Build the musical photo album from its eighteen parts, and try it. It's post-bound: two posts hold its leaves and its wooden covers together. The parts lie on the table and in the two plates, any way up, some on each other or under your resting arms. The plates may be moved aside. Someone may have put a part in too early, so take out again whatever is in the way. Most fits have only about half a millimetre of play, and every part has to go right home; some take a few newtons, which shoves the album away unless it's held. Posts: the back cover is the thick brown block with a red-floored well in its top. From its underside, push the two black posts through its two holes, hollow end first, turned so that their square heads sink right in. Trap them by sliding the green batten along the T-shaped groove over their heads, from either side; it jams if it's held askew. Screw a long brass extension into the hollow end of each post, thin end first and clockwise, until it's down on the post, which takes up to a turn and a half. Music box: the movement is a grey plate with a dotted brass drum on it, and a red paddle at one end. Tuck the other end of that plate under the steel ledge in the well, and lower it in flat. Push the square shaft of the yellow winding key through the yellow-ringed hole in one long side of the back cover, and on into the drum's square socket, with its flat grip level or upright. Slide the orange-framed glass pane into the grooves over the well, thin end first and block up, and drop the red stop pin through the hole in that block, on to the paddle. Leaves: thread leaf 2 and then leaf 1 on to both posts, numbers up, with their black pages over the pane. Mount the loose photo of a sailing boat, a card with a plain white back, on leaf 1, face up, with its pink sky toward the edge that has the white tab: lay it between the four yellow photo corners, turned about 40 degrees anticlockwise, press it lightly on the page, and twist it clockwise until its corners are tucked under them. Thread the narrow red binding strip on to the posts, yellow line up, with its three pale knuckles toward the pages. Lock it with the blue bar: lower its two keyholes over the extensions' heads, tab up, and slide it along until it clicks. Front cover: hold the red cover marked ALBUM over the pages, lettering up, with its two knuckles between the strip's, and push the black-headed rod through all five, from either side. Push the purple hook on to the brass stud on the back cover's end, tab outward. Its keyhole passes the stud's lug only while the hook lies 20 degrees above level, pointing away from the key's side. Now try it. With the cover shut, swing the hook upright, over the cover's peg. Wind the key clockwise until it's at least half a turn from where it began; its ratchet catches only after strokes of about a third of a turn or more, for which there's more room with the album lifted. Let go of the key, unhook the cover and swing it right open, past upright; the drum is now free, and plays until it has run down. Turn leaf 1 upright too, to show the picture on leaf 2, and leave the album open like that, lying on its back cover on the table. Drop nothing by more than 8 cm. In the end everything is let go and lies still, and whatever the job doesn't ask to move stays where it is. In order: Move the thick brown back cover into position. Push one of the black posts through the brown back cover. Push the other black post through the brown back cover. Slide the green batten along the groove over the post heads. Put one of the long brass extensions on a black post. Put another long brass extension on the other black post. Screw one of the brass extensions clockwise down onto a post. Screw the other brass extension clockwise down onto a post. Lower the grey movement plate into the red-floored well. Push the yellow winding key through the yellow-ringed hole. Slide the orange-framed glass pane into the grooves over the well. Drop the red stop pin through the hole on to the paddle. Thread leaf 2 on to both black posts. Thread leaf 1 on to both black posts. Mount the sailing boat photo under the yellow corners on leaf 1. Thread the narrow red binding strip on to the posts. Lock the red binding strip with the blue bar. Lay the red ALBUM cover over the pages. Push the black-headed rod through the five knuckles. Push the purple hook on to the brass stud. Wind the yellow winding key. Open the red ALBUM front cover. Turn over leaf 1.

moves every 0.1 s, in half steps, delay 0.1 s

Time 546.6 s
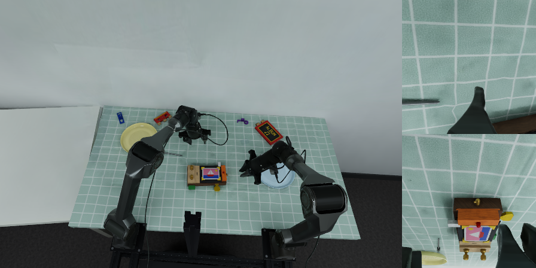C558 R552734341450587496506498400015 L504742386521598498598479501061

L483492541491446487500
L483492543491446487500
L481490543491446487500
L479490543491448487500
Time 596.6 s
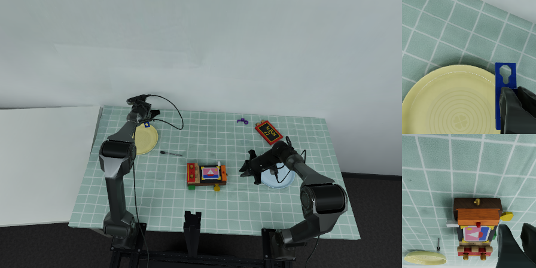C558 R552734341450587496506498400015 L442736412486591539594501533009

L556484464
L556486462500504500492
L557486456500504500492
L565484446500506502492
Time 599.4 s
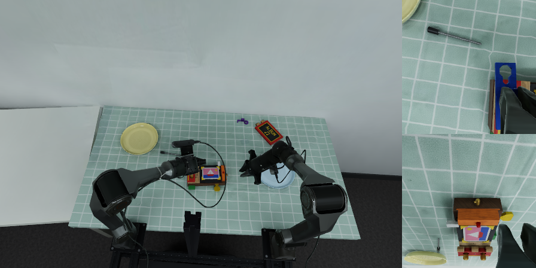C558 R552734341450587496506498400015 L493729353494589545600502509009

L516494469506504500492
L513498477
L509502481504502500492
L509506481
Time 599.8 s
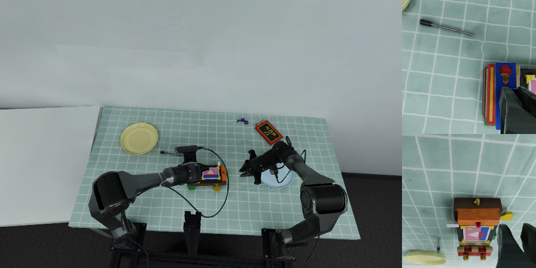C558 R552734341450587496506498400015 L497729348496588547600501506009

L505504488504502500492
L506508494
L504512498
L504512498
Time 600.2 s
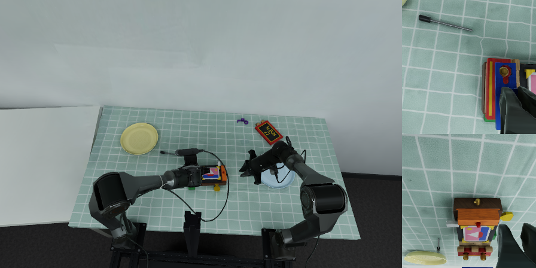C558 R552734341450587496506498400015 L497730347496588548600501507009

L506512498
L506514498
L506514500
L506512500
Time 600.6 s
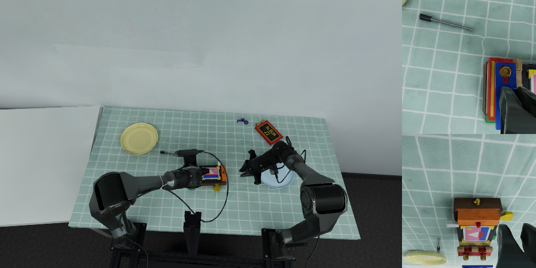C558 R552734341450587496506498400015 L496731347495587548600501507009

L506510498
L506508498
L506506498
L506506498
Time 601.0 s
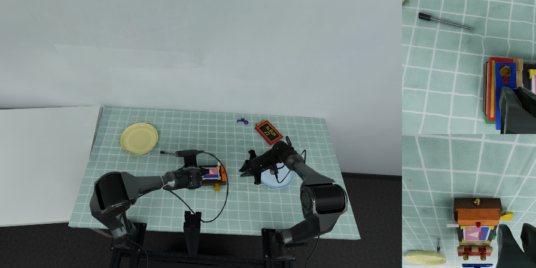C558 R552734341450587496506498400015 L497732347495587548600501507009

L504506500
L504506500
L504506498
L504504500
L504506500
L504504500
L504504500
L504504500
L504504500
L506504500
L504504498
L504504498
L502504498
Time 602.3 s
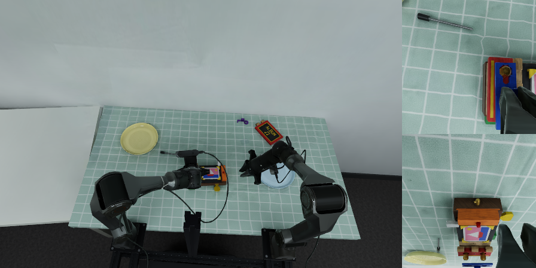C558 R552734341450587496506498400015 L497732346496587549600501506009

hold
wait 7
L502500502
L504502504500502500492
L504504504
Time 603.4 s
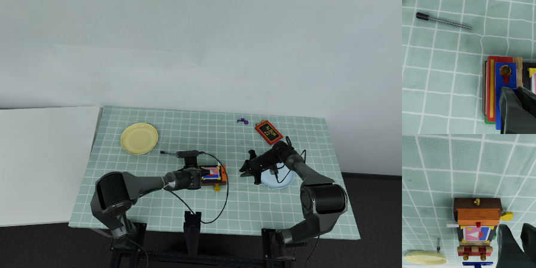C558 R552734341450587496506498400015 L497733346496587549600502506009

L506502504500502498492
L504502504
L502500506498502498492
L500500504
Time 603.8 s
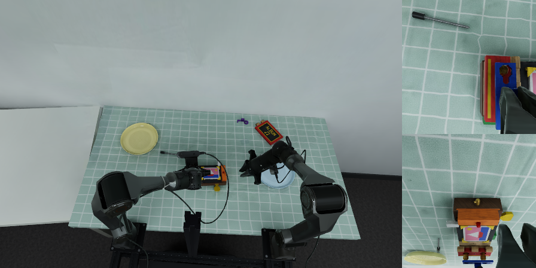C558 R552734341450587496506498400015 L498734346497587549600501505009

L498500504
hold
L498500502
L496500502
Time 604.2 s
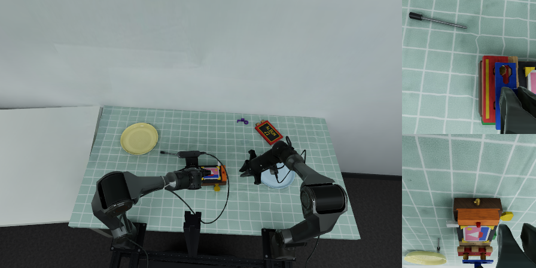C558 R552734341450587496506498400015 L499734347498587549600500504009

L496500502
L496500502
L496500502
L496500502
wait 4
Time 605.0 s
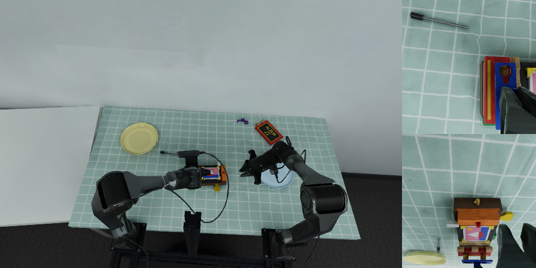C558 R552734341450587496506498400015 L498734347497588548600501504009

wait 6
L500502502
L500504502
L502508500
L500510500
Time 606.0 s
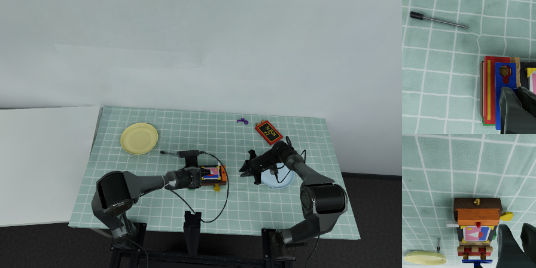C558 R552734341450587496506498400015 L498734347498588548600500504009

L498512500
L498512500
L498510500
L498510500
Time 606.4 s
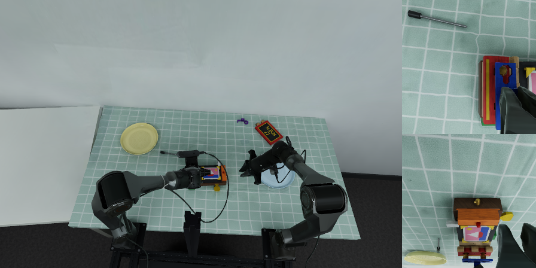C558 R552734341450587496506498400015 L499734347499588548600499504009

L498510500
L498510500
L498506500
hold
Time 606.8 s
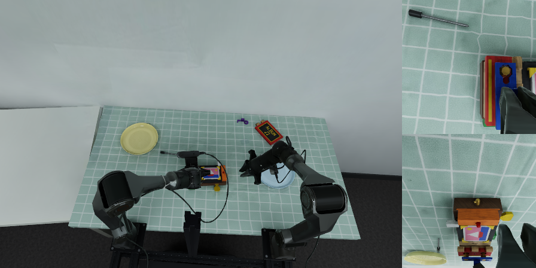C558 R552734341450587496506498400015 L498736347498588548600500504009

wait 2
L500502500
L500508500
L500510500
L502512500
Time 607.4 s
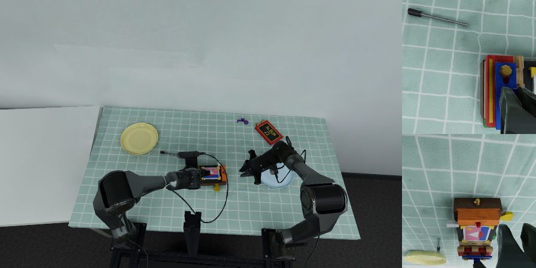C558 R552734341450587496506498400015 L498736347498588548600500504009

L502510500
L502508500
L500506500
L500506500
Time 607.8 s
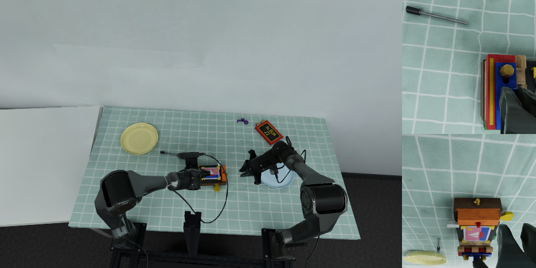C558 R552734341450587496506498400015 L498738347498588548600500505009

L500508500
L500508500
L500506500
L502506498
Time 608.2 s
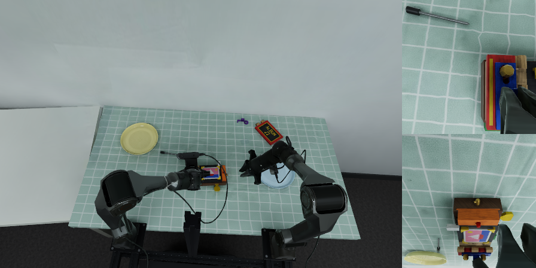C558 R552734341450587496506498400015 L498738347498588548600500505009

L502506498
L502506498
L500506498
L500506498
L500506498
L500506498
L500506498
L500506498
L500506498
L500504498
L500504498
L500504500
L498504502
L498504504
L498504504
L498504506
L499504510
L499504512
L499504514
L499504516
L497504516
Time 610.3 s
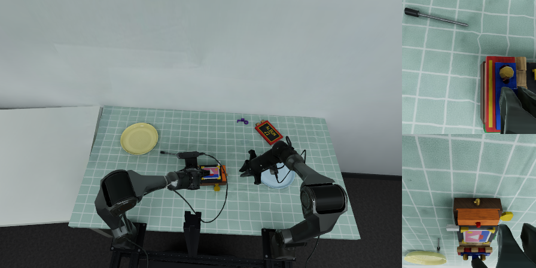C558 R552734341450587496506498400015 L498738348498587548600500504009

L499504514
L499504512
L499504512
L499504510
